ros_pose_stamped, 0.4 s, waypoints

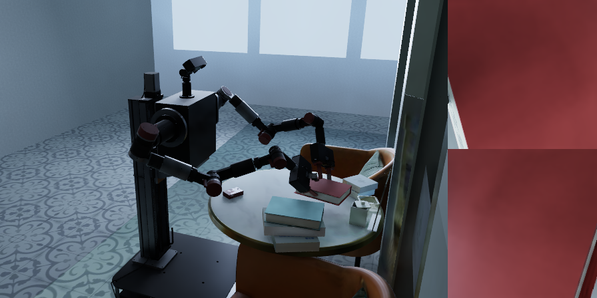R 632 86 113, 53 51 -68, 11 -83 -54, 70. L 659 194 113, 26 -64 -72, -46 -74 49, 70. Base. Head 0 52. Camera 872 -1632 909, -35 87 -34, 93 37 0
right_pose: {position: {x: 0.6323, y: 0.0859, z: 0.1128}, orientation: {x: -0.916, y: 0.027, z: -0.279, w: 0.287}}
right_gripper: {position: 0.0700}
left_pose: {position: {x: 0.6586, y: 0.1937, z: 0.1133}, orientation: {x: 0.910, y: -0.184, z: 0.207, w: 0.310}}
left_gripper: {position: 0.0700}
base: {forward: 0.0000, left: 0.0000, turn_left: 0.000}
head: {pan: -0.001, tilt: 0.899}

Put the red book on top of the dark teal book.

right_pose: {position: {x: 0.6212, y: 0.0203, z: 0.1693}, orientation: {x: -0.916, y: 0.000, z: -0.270, w: 0.297}}
left_pose: {position: {x: 0.6425, y: 0.1294, z: 0.1669}, orientation: {x: 0.915, y: -0.156, z: 0.214, w: 0.304}}
base: {forward: 0.0000, left: 0.0000, turn_left: 0.001}
head: {pan: 0.000, tilt: 0.898}
